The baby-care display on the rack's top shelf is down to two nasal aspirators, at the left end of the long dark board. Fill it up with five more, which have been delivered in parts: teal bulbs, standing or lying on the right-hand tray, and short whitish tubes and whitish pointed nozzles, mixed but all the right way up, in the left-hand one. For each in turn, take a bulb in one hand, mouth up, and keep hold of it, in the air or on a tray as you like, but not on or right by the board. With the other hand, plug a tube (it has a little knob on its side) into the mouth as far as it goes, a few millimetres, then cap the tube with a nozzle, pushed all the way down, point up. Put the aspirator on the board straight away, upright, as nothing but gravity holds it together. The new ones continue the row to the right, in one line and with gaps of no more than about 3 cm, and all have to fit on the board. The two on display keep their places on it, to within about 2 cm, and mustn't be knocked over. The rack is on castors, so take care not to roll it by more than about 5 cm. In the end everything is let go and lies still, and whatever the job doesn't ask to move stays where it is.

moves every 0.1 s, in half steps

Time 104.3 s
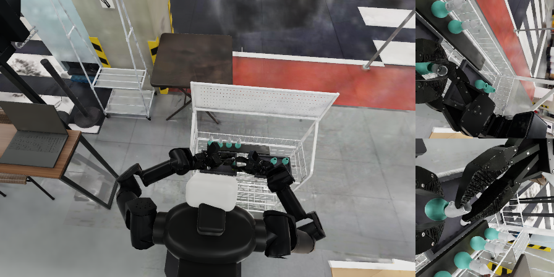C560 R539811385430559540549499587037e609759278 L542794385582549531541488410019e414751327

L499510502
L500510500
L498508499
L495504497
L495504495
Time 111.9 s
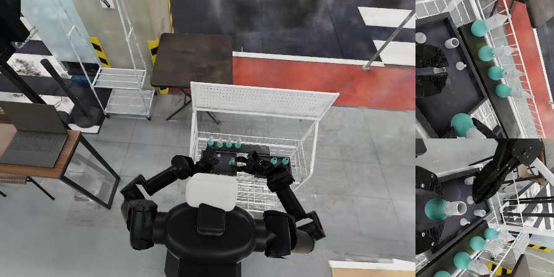C560 R539811385430559540549499587037e609759278 L517813393539571558583499445007e417760317

L499450504505510496494
L502436499507518494494
L499418511512520490494e466476505
L502422506510520491494e472478504
L505424503510518491494
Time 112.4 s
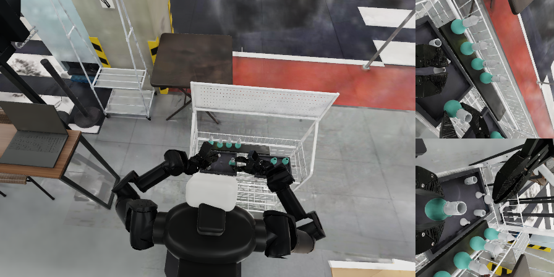C560 R539811385430559540549499587037e609759278 L518797392553565554573498432007e411755319

L509424502510518491494
L524430497510520491494
L539438491510520493494
L544446486510520493494
L557468480508520492494
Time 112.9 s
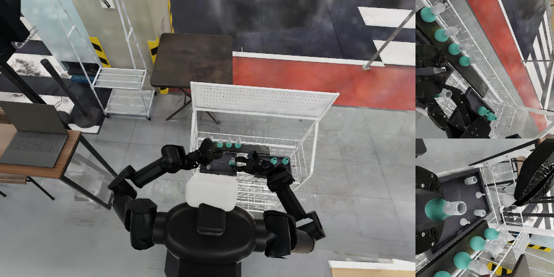C560 R539811385430559540549499587037e609759278 L525783390566557549561498420007e408751322

L559486481508518492494
L554496478505516495494
L537498485503510497494
L533500491505508495494e516512498
L527506492505508496494e513512496
